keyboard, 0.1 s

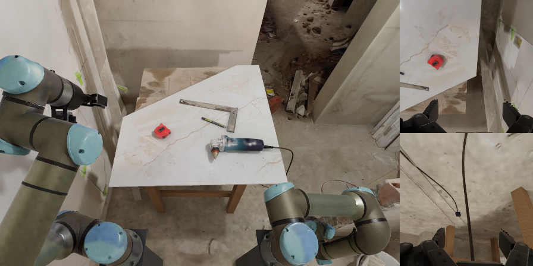R 609 1595 465, -47 62 63, -80 0 -60, 74. L -354 580 500, 0 87 50, -100 0 -1, 88. Camera 1898, 1 83 56, 100 -1 0

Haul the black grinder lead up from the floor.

R> a4 f9 w7 x38
